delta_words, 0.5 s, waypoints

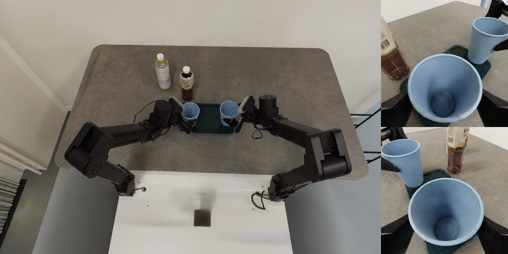R 159 819 502, -73 51 46, 54 1 84, 76. L -17 816 497, 66 50 55, 64 -1 -76, 77. Camera 927, -1 88 47, 100 2 0

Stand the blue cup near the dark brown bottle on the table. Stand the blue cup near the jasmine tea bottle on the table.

R right 137 up 7 near 35 tipaway 1 cw 35 close 18 L left 178 up 5 near 17 ccw 28 close 18
